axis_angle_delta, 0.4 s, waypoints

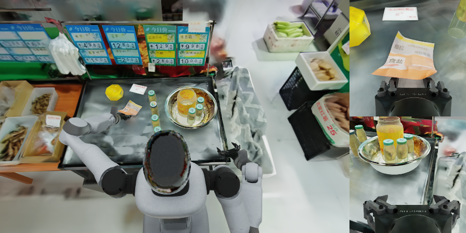R 301 -336 171, 78 23 -59, 29 -96 0, 102. L 649 362 18, 61 -22 -76, -34 -94 0, 57. Camera -177 -28 1324, 52 0 -85, -3 -100 -2

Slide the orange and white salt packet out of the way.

left position: 0.2 0.1 0.1; rotation: 0.95 -0.16 -0.26 0.1; gripper: 5.6
